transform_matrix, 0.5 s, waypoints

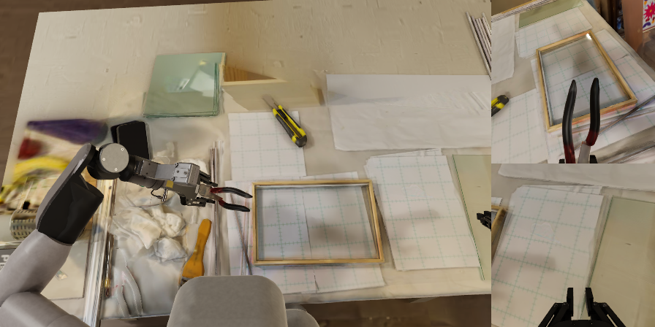R 299 -588 82, 53 30 -80, 23 -95 -20, 14. L 385 65 117, -2 -72 -69, -94 25 -23, 33. Camera 8 -13 1038, 44 -1 -90, -5 -100 -1
right matrix: 0.819 0.229 0.527 0.299 0.075 -0.952 0.297 -0.588 0.570 -0.204 -0.796 0.082; gripper: 0.014
left matrix: -0.337 -0.941 -0.020 0.385 -0.649 0.247 -0.720 0.065 0.682 -0.230 -0.694 0.117; gripper: 0.033

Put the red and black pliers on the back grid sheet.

right matrix: 0.862 0.174 0.477 0.246 0.063 -0.969 0.241 -0.646 0.504 -0.177 -0.846 0.077; gripper: 0.013
left matrix: -0.189 -0.977 -0.096 0.403 -0.739 0.206 -0.642 0.023 0.647 -0.050 -0.761 0.115; gripper: 0.000
